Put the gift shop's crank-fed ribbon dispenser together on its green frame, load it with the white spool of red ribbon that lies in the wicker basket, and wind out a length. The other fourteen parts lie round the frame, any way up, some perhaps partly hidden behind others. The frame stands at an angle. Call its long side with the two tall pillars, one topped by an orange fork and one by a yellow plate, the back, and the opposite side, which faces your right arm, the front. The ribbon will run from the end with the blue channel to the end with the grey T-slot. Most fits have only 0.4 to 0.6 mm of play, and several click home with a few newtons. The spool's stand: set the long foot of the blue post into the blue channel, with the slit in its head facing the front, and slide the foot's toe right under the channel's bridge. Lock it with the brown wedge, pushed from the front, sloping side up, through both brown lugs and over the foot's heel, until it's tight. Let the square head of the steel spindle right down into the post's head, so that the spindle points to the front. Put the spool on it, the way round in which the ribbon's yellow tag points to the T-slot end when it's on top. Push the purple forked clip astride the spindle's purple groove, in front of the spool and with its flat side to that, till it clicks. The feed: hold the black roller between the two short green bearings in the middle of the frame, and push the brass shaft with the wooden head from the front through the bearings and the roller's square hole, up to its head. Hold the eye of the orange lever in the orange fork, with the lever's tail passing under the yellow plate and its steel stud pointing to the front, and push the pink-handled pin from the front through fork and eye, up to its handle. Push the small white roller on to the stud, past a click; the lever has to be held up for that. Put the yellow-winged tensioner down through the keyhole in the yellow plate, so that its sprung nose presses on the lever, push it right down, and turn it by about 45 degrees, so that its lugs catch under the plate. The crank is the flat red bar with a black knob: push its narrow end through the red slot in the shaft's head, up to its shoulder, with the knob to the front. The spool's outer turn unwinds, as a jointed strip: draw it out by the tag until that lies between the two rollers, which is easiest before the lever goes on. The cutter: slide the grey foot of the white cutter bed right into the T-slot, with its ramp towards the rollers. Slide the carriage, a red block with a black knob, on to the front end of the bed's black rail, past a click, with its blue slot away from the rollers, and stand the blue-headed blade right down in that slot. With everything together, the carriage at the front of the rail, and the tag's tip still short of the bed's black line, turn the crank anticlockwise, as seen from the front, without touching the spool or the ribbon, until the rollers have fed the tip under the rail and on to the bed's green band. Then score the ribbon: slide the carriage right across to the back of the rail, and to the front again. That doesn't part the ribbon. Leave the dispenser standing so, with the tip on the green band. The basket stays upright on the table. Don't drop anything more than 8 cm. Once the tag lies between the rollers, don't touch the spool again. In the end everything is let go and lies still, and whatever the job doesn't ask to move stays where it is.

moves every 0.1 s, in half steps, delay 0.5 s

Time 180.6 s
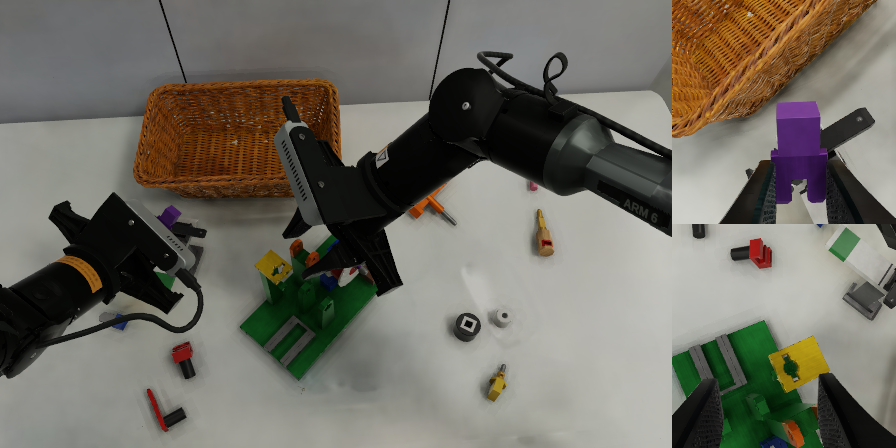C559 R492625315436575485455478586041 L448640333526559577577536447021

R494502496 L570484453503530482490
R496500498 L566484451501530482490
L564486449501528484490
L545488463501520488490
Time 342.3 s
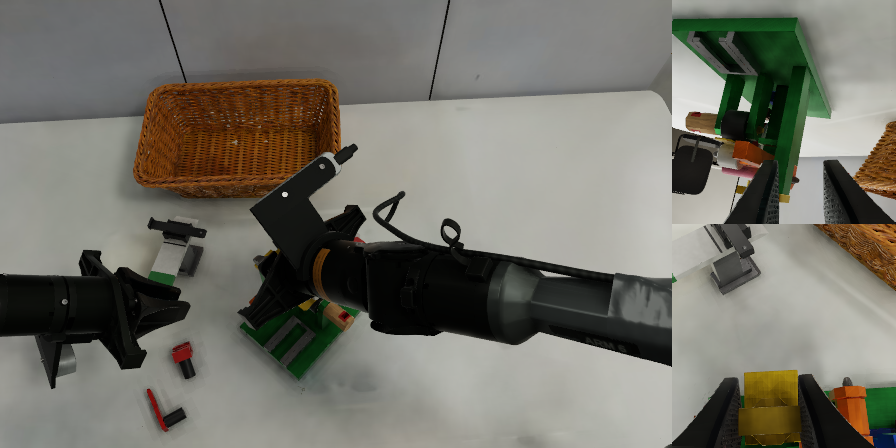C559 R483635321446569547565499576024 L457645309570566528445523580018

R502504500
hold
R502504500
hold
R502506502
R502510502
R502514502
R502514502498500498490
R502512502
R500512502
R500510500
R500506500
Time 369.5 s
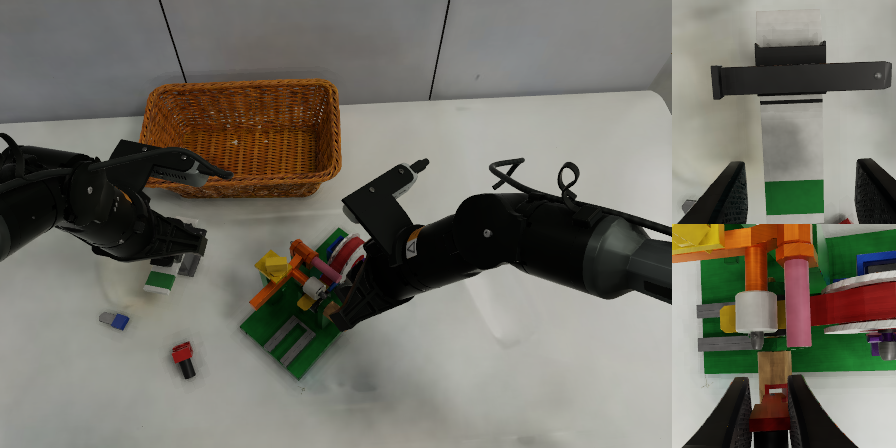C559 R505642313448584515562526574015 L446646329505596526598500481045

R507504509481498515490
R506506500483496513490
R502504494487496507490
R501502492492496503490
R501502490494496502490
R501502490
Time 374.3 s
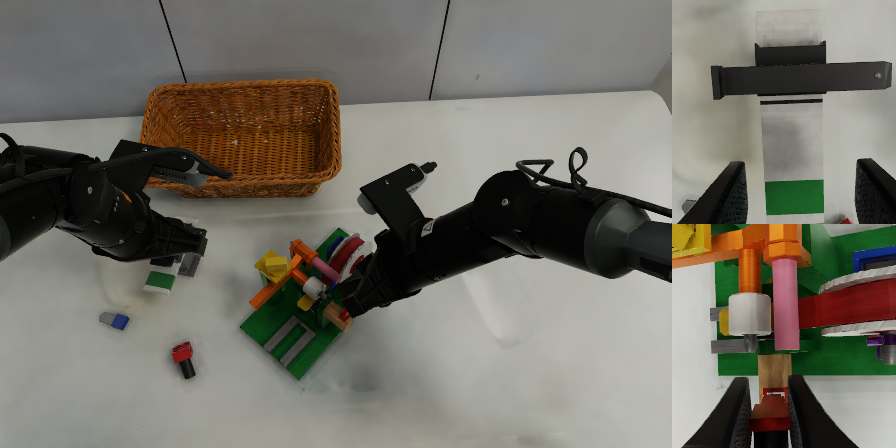C559 R506643314440580507559539570015 L446646329505596526598500481045

R500494500
R498496500
R498498500
R498500498
R496504498
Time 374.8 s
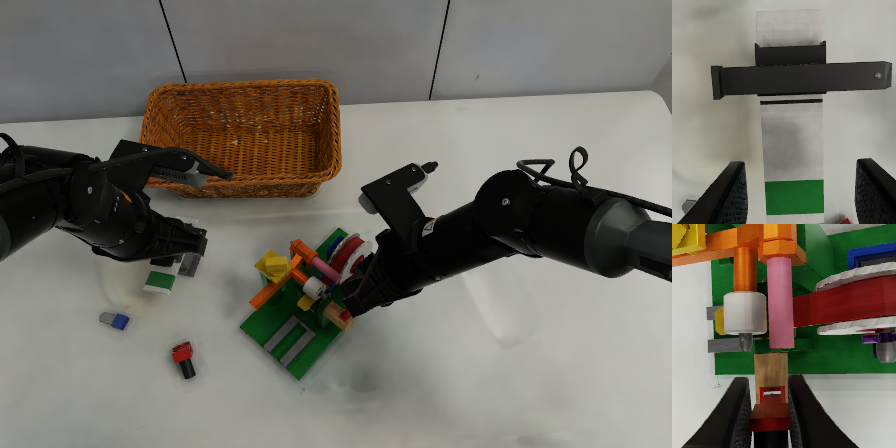C559 R506644315440580507560539570015 L446646329505596526598500481045

R496506496
R498506496
R498504498
R500504496
R500504496
R500502496
R500502496
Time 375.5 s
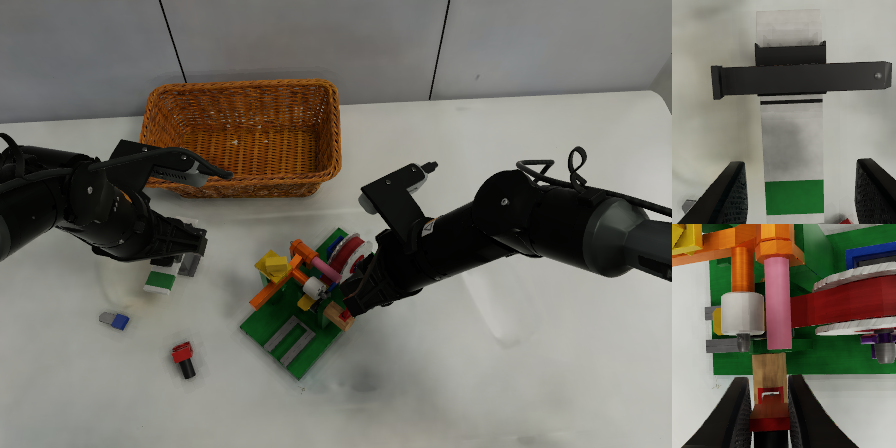C559 R506644315441580507560538570015 L446646329505596526598500481045

hold
hold
hold
R498506498
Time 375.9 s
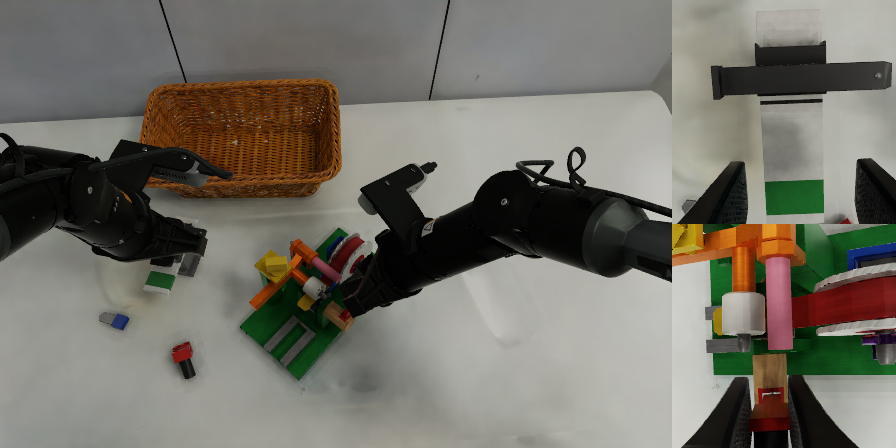C559 R506644315440580507559538571015 L446646329505596526598500481045

R496512498
R496516496
R494518496
R496514496
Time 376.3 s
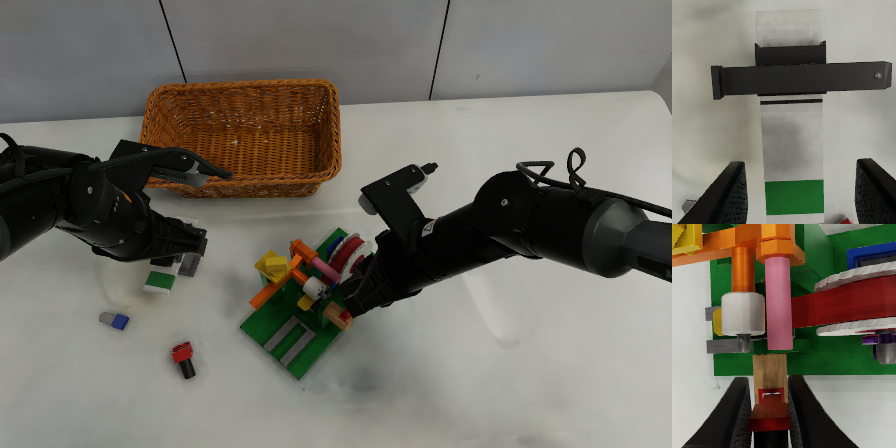C559 R506644315440580507560539570015 L446646329505596526598500481045

R496514496
R496516496
R496514496
R496516496
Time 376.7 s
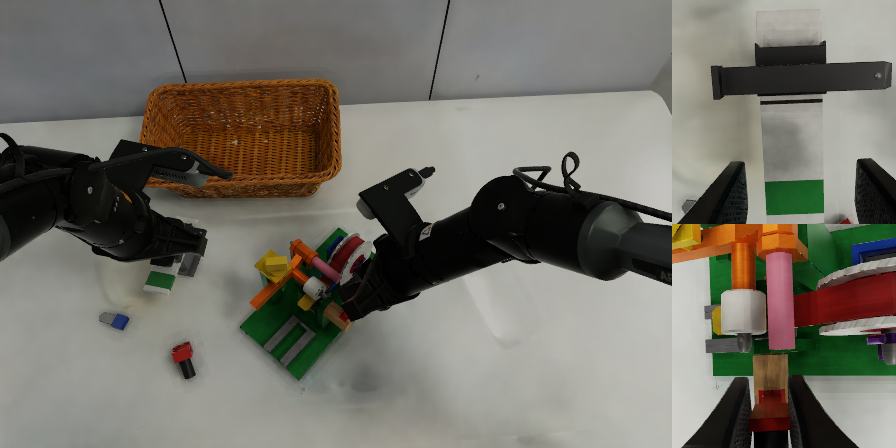C559 R506646314440580506559539571015 L446646329505596526598500481045

R494516496
R496514498
R498510500
R498506500
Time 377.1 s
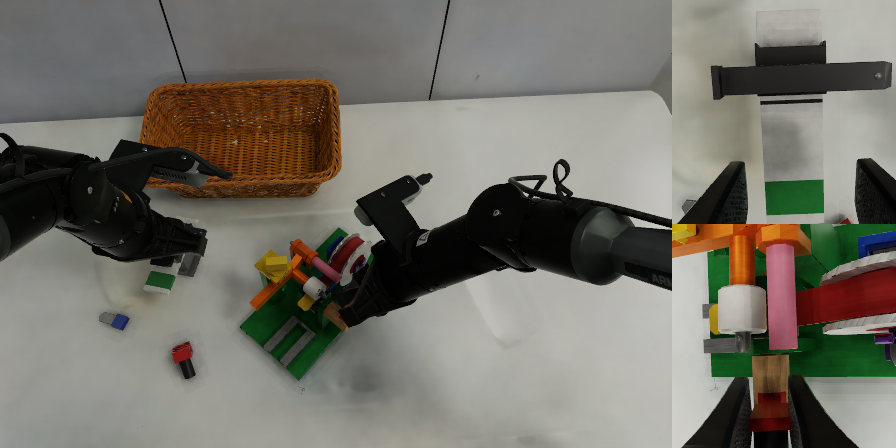C559 R505648313440580506559539570015 L446646329505596526598500481045

R498504502
R498504500
R498504500
R498504500
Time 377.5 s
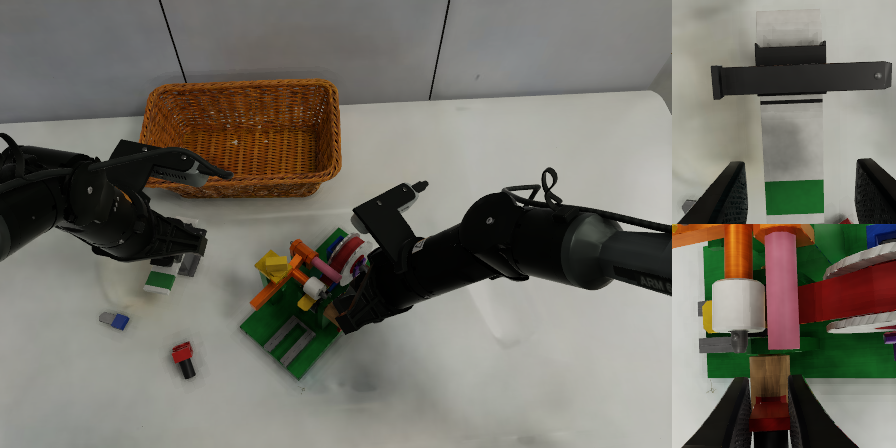C559 R504650312440580506559539571015 L446646329505596526598500481045

R498504500
R498504500
R498504500
R498504500
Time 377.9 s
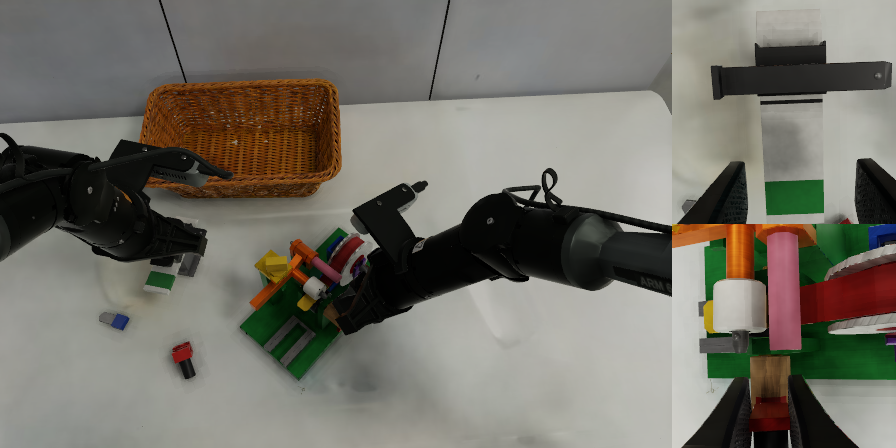C559 R504650312440580507559538571015 L446646329505596526598500481045

R498504500
R498504500498500500514
R498504500498500500509
R498504500498500500506
R498492506
R497486508
R497488508
R497488508
R497488508 L500520506
R498490506 L499534510
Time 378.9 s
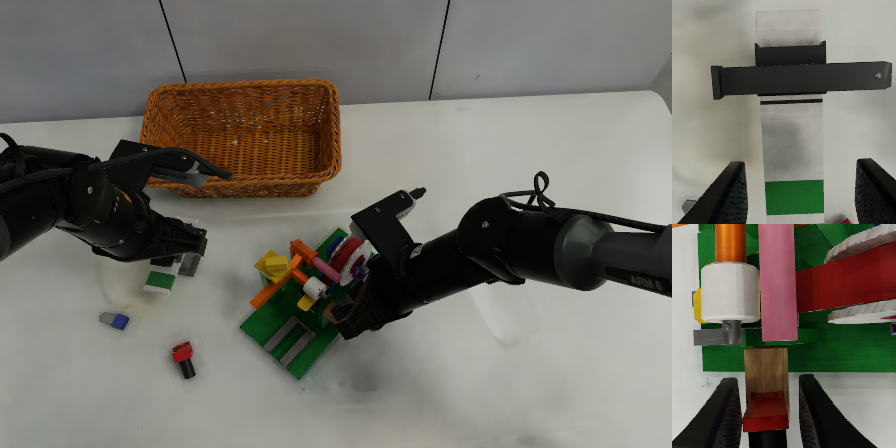C559 R505653311441581504559539570024 L446646329505596526598500481045

R498490506 L499534512
R498492504 L501532512
R498494504 L501528510
L501526510
L501522508
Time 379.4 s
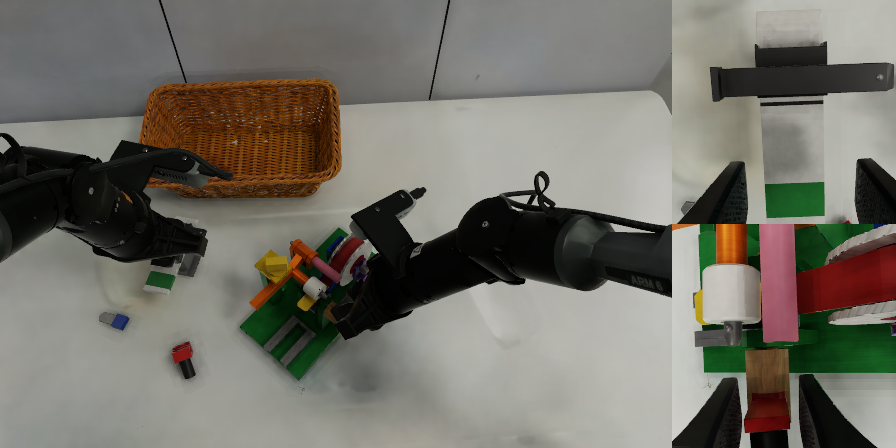C559 R505652311441581505559539570024 L446648329505597526598500481045

L502514506
L502512506
L502514506
L502516506
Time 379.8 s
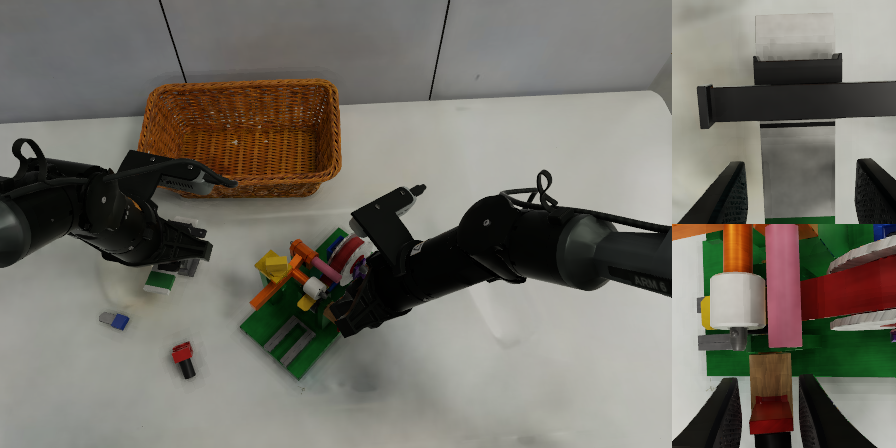C559 R504651312441580505559539571024 L446653331505597525598500481045

L502516506
L500510504
L500504504
hold
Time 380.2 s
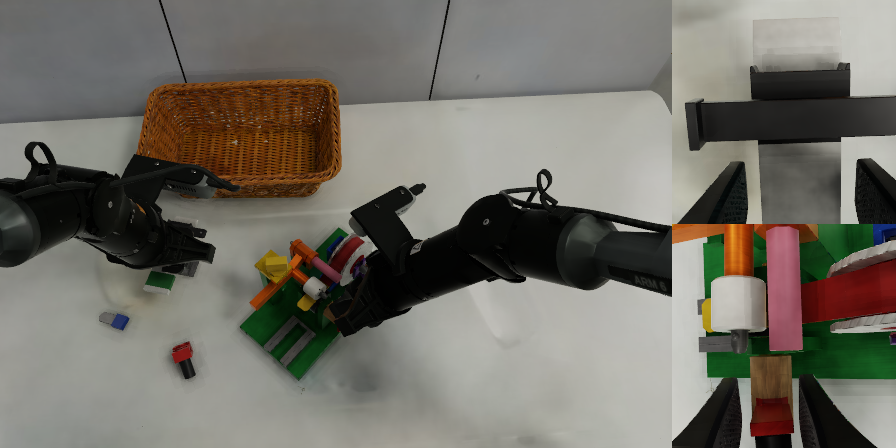C559 R504651312440580506559539571024 L447656332505597525598500481045

hold
hold
L500500502500500502460
L500500502500500502460
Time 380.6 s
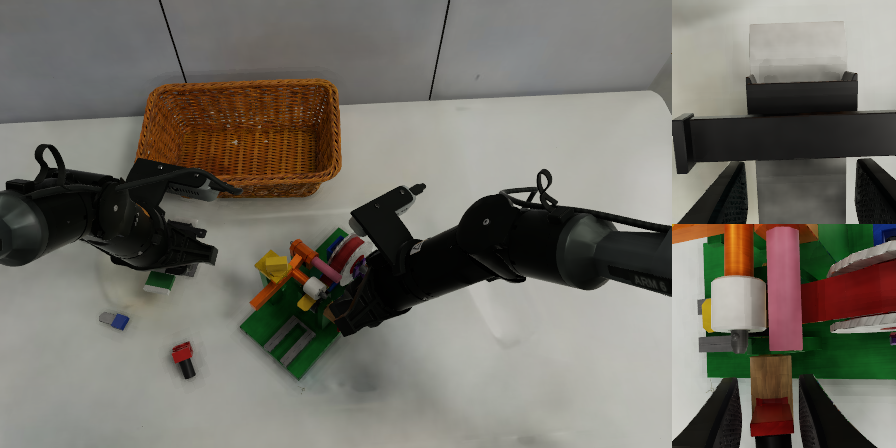C559 R504651312440580506559539571024 L447658332505597525598500481045

L500500502500500500469
L500500502500500500469
L500500502500500500469
R512486499 L504476496
R524470500 L507452493500502500490
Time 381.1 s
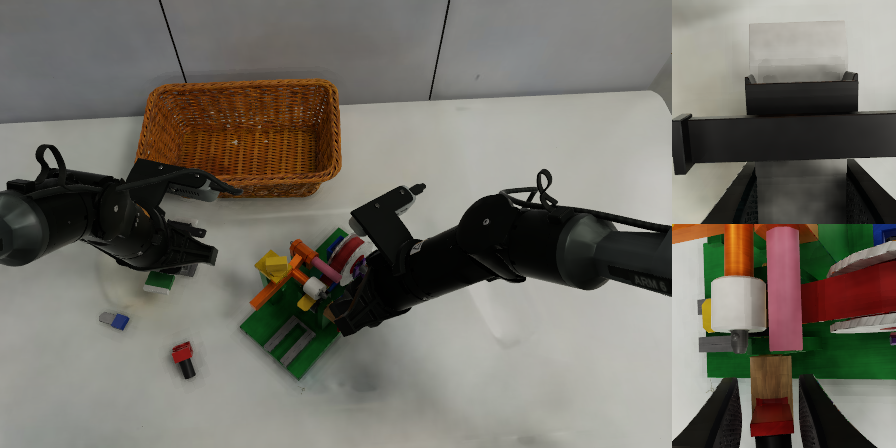C559 R504651312440580506559539571024 L446659332505597525598500481032

R528458500504500500500 L519444469500508500490
R526456500506500500500 L532440448502514498490
R522456502508498501500 L541448433502518498490
R516472499 L529468444498512500490
R515462507510498503500 L527478438498514500490
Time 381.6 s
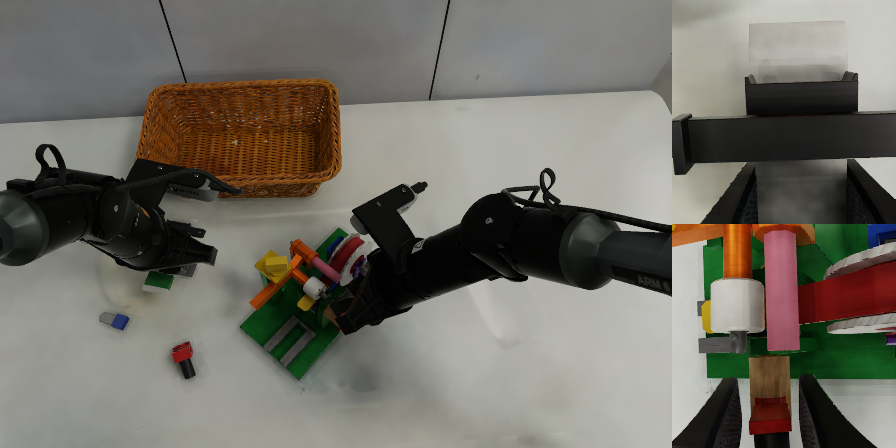C559 R505650313440580506559539571024 L446658332504597525598501481032

R519446516518498503500 L528480428498516500490
R522430522524496504500 L531480414500518500490
R517444515518496503500 L524484432500514500490
R519446516518496501500 L523494434498516500490
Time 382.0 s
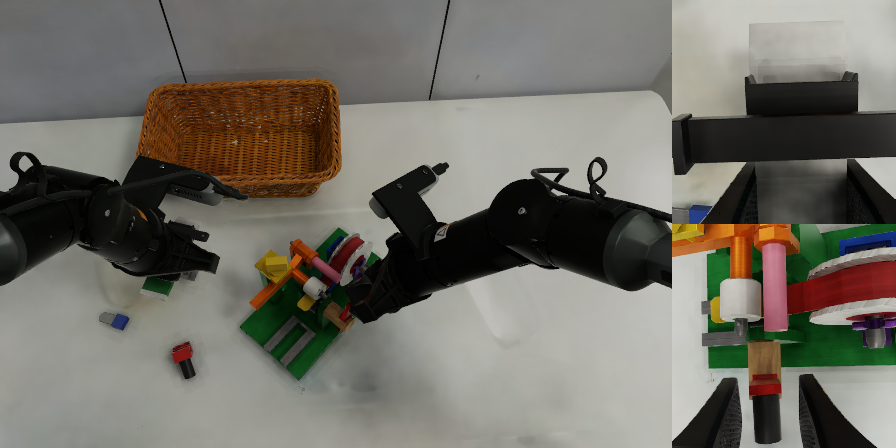C559 R509642314440579510559536572024 L450650326506596526597501475032

R523442516522496502500 L528502428498520500490
R526430520526496502500 L533506416500524500490
R519446516520498502500 L525504436500518500490
R517444517522496500500 L530512448502520498490
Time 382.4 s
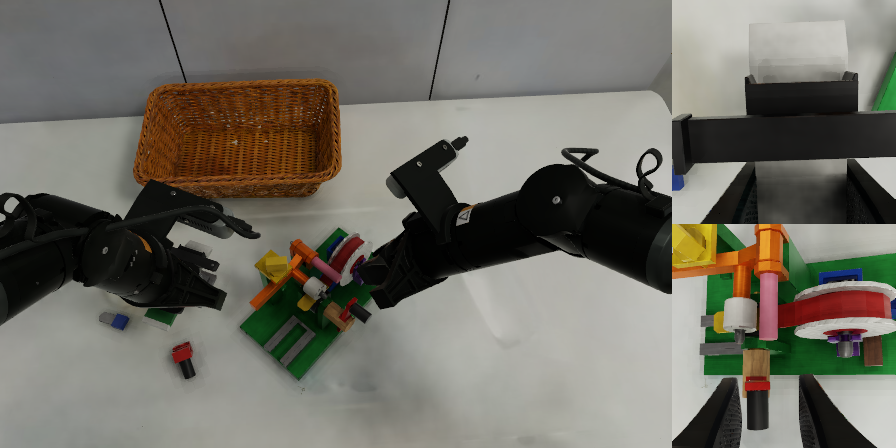C559 R512633317438576518558529576024 L455647315508597525594501467032

R517446515522496500500 L536520457502522498490
R519444518522496500500 L539522459502524498490
R517450515520496502500 L535520467504522498490
R511466509514496501500 L526512478504514498490
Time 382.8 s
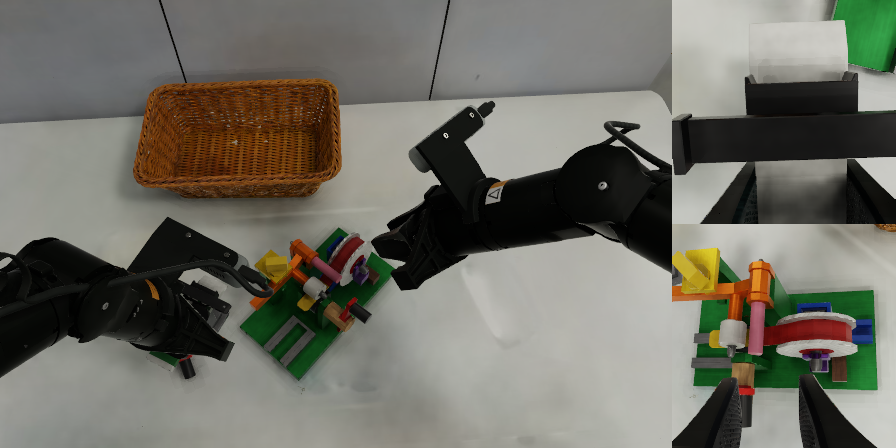C559 R516623320436572526557521580024 L459648303510597522590501457032

R506484502508496499500 L525510486502512498490
R500494498 L525510490502510498490
L523512492502510498490
L521510494502508498490
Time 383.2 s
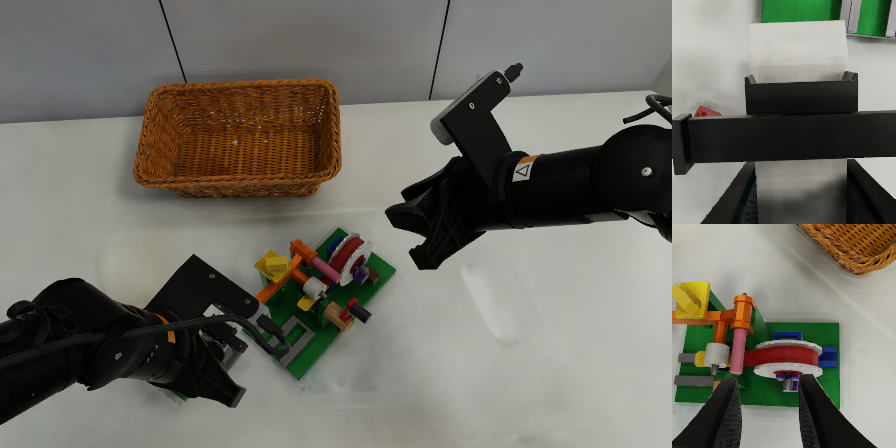C559 R519614324435568535556511582024 L464651295513597520584501446032

L519510493500508498490
L519510493500508498490
L519510493500508498490
L517508493502508498490
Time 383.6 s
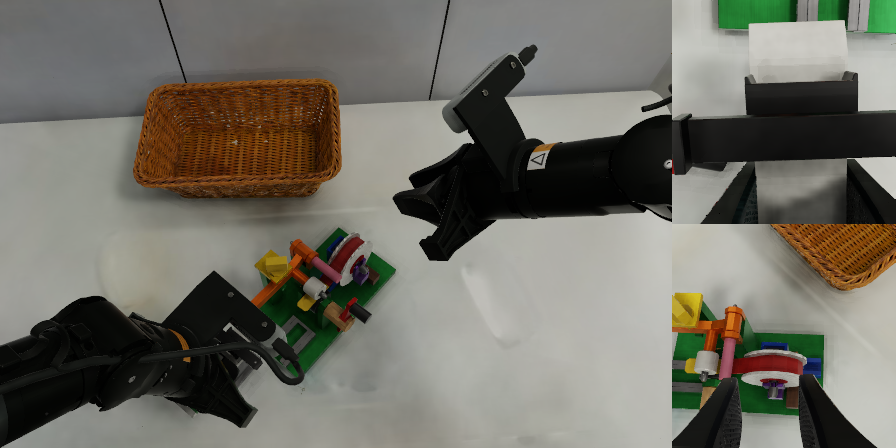C559 R520611325435566537555508583024 L468653293514597520580501440032

L512504495
L506502496
L504500496
L504500496
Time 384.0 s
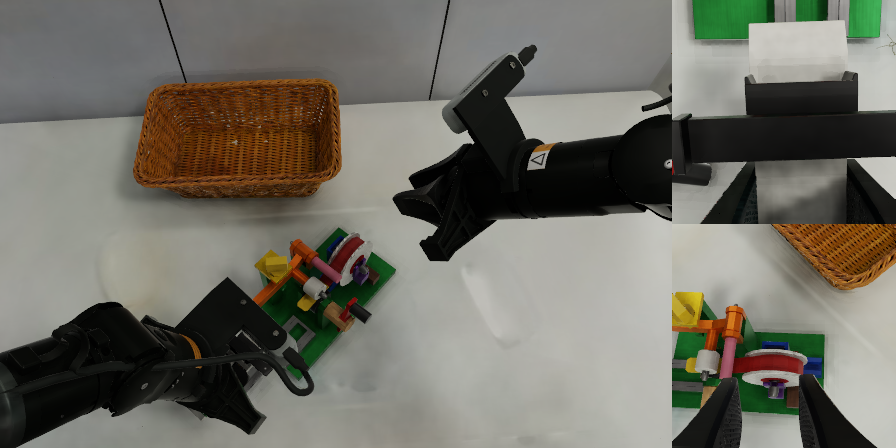C559 R520611325435567537555508583024 L471655293515597520578501437032

L502500496
hold
hold
hold
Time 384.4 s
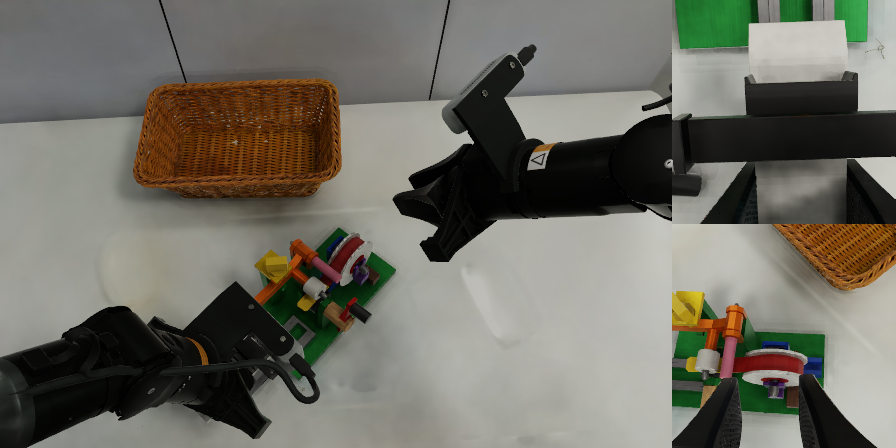C559 R520611325435567537555507583024 L472656292516597520576501436032

hold
hold
L502498502
L504496502
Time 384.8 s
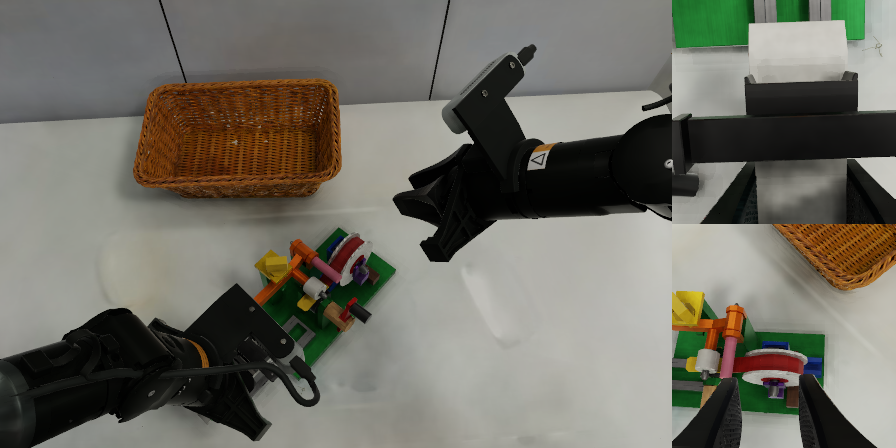C559 R520611325435567537555507583024 L472656292516597520576501435032

L504496504
L504498504
L504498504
L506496504
L506496506
L506496506
L506498506
L506500506
L506502506
L505500508
L505500508500498500490
L505500510
L505500508
